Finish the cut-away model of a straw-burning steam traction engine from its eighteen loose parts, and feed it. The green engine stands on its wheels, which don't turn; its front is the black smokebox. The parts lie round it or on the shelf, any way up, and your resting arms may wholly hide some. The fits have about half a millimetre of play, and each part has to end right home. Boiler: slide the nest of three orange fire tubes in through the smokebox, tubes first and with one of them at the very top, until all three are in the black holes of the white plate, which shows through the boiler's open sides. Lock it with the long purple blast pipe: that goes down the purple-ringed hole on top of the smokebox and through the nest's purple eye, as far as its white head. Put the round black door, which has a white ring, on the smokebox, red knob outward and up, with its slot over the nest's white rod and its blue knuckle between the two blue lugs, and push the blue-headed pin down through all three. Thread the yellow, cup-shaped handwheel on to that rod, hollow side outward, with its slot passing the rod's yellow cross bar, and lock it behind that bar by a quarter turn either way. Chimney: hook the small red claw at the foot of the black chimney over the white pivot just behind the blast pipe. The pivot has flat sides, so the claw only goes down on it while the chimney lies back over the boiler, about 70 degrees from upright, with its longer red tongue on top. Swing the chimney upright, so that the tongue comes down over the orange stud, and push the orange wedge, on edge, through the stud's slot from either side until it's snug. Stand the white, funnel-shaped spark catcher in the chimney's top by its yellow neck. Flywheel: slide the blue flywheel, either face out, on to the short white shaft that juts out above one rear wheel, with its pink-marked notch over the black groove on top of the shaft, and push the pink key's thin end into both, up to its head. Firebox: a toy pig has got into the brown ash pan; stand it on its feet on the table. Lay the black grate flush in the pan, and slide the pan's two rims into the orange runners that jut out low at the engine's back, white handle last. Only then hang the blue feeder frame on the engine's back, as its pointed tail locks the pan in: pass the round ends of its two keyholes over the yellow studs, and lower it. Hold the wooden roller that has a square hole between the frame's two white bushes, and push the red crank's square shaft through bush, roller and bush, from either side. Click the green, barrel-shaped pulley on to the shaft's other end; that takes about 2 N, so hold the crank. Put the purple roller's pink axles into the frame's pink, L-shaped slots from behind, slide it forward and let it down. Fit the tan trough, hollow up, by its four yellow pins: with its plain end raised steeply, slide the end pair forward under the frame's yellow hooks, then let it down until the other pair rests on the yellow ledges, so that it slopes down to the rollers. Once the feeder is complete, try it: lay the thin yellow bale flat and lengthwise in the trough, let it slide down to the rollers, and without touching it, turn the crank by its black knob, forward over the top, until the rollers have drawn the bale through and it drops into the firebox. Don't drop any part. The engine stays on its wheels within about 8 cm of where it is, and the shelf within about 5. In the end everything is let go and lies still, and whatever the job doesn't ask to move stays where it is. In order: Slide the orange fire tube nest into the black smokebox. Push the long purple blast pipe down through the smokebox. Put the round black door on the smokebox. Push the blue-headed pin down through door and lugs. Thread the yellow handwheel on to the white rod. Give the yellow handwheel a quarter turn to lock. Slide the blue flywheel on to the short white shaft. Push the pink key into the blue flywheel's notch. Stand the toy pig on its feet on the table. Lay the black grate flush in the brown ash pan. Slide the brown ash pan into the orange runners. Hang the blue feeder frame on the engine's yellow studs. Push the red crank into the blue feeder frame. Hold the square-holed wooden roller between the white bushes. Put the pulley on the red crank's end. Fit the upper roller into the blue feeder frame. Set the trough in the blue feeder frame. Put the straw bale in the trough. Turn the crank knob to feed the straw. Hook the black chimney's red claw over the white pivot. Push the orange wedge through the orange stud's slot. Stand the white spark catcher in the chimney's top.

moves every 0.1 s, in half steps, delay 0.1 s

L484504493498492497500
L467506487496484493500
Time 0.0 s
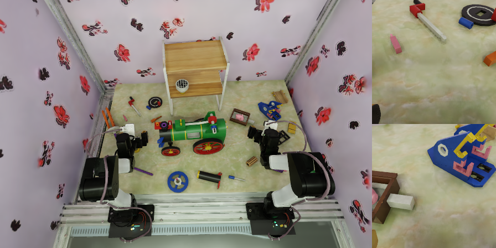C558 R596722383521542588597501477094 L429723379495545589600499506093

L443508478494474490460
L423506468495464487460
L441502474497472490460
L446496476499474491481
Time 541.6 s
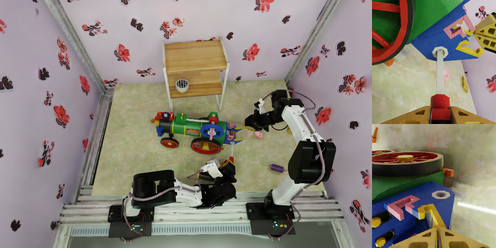C558 R563699372433573514572569490000 L544708334538517591561422490013

R497510495
R499510494
R499510494
R499510494
R500500500500500500500
hold
R500498500
R502496499
R503496498
R503494498
R505492497
R505490497
R508490498
R508488498
R510486497
R510484497
R510482497
R508482498
R508482498 L500500504
R507482496 L498500508
R507482496 L500500512
R508484498 L499500514
R508484498 L500500516
R508490498 L502498515
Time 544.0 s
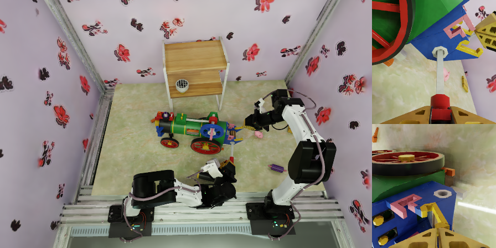C558 R564697372433573514572568490000 L544708334538517591561422489013

R505496497 L503498517
R502498496 L502498520
L503498521
L503498521
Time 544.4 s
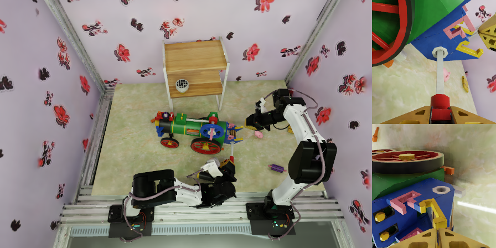C558 R564697371433573513572568490000 L544708335538518591562422489013

L503498521
L505498520
L506498522
L504498523
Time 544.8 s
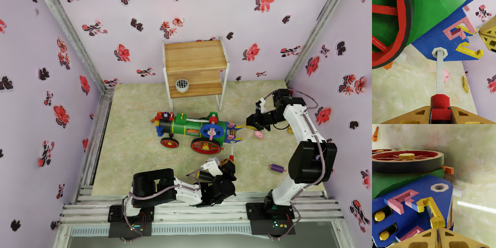C558 R565697371433573513572568490000 L545708336538518591562422489013

L506498526
L506498529
L500500500500500500490
hold
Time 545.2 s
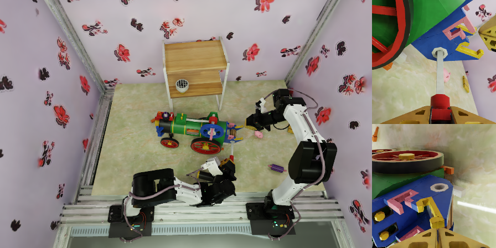C558 R565697371433573513572568490000 L545708336539518591562422489014

hold
L497500506
L498500501
L498500497501496497490
R498500501 L499500494500496496490
R497502502 L498500492500494496490
R497504502 L498500492500494496490
R496506500 L499500494500496496490
R496508500
R493510500
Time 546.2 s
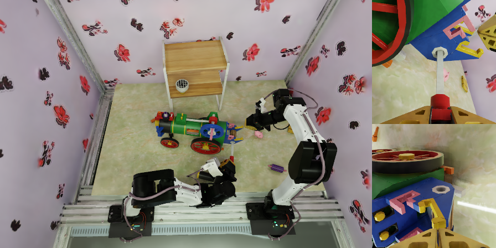C558 R565697371433573513572568490000 L545708335538517591561421489014

R493510500499500503500
R493512500
R492514498
R491516496
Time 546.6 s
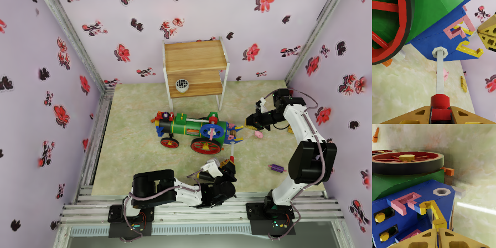C558 R565697372433573514572568491000 L545708334538517591560421490014

R491516496 L497502502
R491514496
R491512496
R491512496
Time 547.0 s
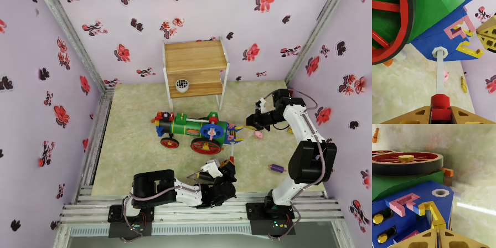C558 R565698372433573514572568491000 L544708334538517591560421490014

R490512494
R491508496
R495502499
R496500500
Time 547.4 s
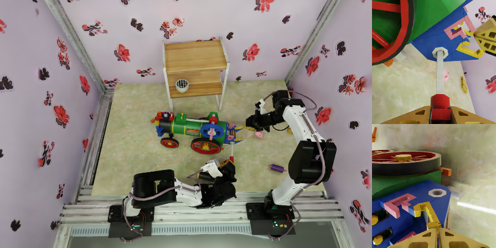C558 R564699372433573514572569490000 L544708334538517591560421490013

R495498499
R496500498
hold
hold
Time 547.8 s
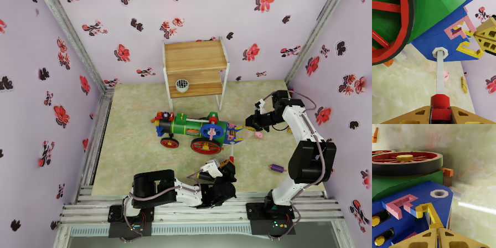C558 R564699372432572514572569490000 L544708334538517591560421490013

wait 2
R498500501 L499498505501498509490
L499498510502498515490
L500496507505498527490
L504496502506500538490
L505494501506500545490
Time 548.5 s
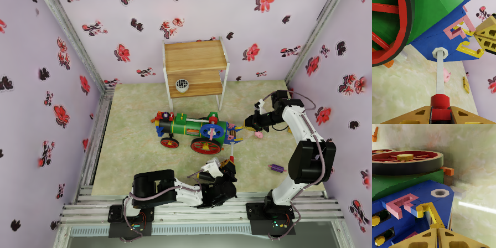C558 R564699371432572513572569490000 L545708335536518591565425489013

L505494504506500550490
L503494505507500552490
L502496503507500552490
L502496503506500550490
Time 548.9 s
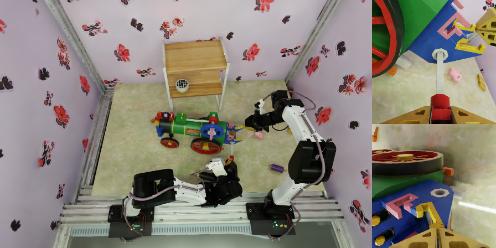C558 R564699371432572513572569490000 L546707335531522592579439488014

L502496503505500548490
L500498507506500545490
L499498510506500545490
L499498510505500544490
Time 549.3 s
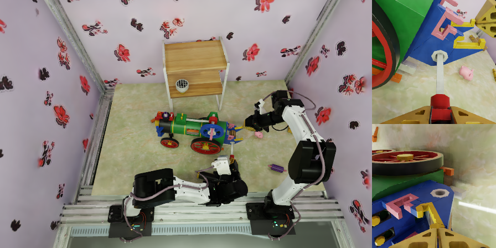C558 R564699371432572513572569490000 L547707336527525593588455487014

L499498510505500541490
L497498506503500533490
L498500504503500524490
L498500504500500516490
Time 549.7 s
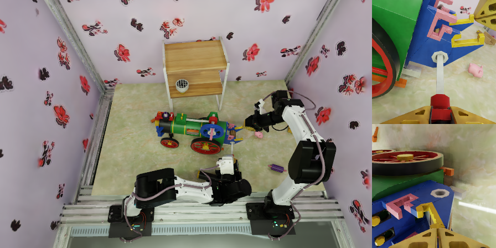C558 R564699372432572514572569490000 L547707336524526593593467486014

L498500504501500513490
L498500504500500512490
L497500502500500512490
L497500502501500509490
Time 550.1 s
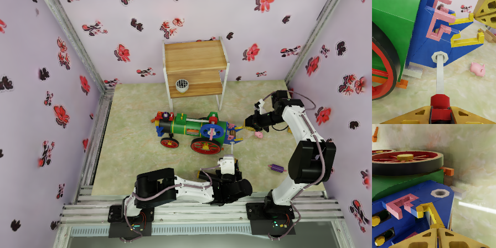C558 R564699372432572514572569490000 L547707336523527593594469485014

L497500502
L497500502
L497500502
hold
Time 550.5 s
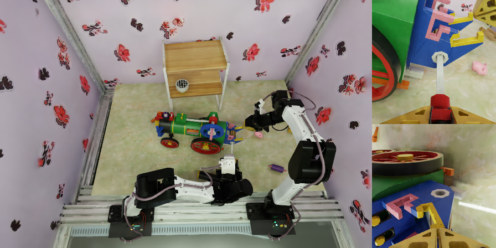C558 R564699372432572514572569490000 L547707336523527593595472485014

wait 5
R500502500 L498502504498500492490
R498502501 L497502506497500483490
L496502509496500474490
L494504510496500465490
L494502513493500460490
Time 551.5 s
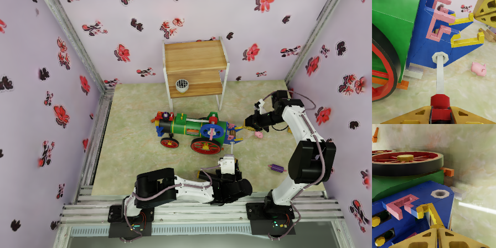C558 R564699372432572514571569490000 L547707337524526594593467485013

L493502516491502457490
L494502517491502457490
L494502517491504457490
L494502517491504457490
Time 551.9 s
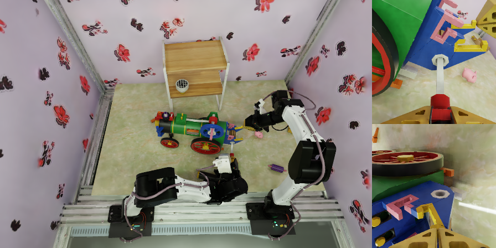C558 R564699372432572514571569490000 L547707338528523593586451487013

L494502517491504457490
L493502516492504458490
L493502516492504458490
L493502516492504458490
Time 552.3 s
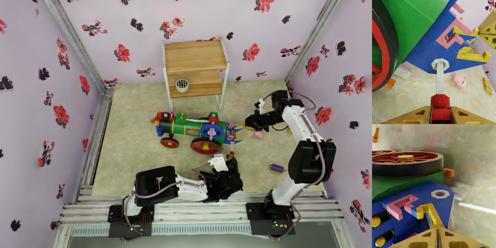C558 R564699372432572514571569490000 L546708340531521593577438488013

L494504517492504458490
L496504516492504458490
L495504515493502460490
L496504514494502462490
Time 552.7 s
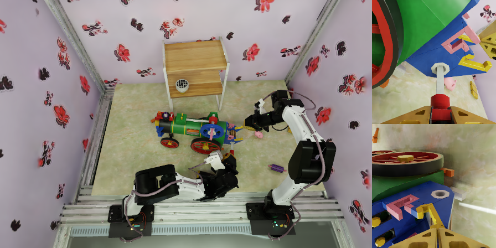C558 R564699372432572514571569490000 L546708342536518591565425490013

L496504514494502462490
L496504514495502464490
L498504513496502465490
L498504508497502472490
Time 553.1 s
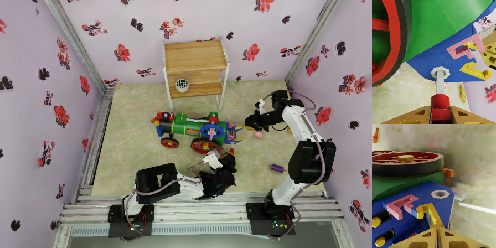C558 R564699372432572514571569490000 L546708344538516591555417491013

L497504506497502479490
L497502506498502485490
L497502506499502487490
L496502505498502489490
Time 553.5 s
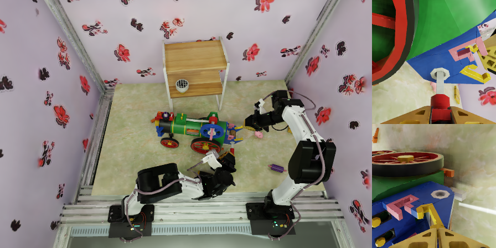C558 R564699372432572514571569490000 L546708344538515591551415492013

L496502505498502489490
L498502504499502491490
L498502504499502494490
hold
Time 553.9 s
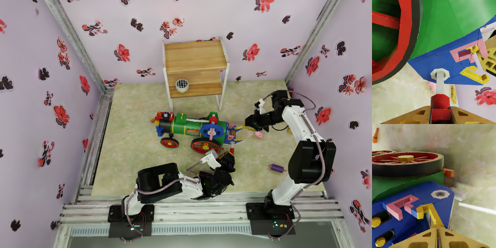C558 R564699372432572514571569490000 L546709344540513591548412492013

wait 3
R502502496 L500498500501500506490
R505502497497502499500 L502496499503498512490
R503502498 L502496499503498521490
R503502498 L503494498505498532490
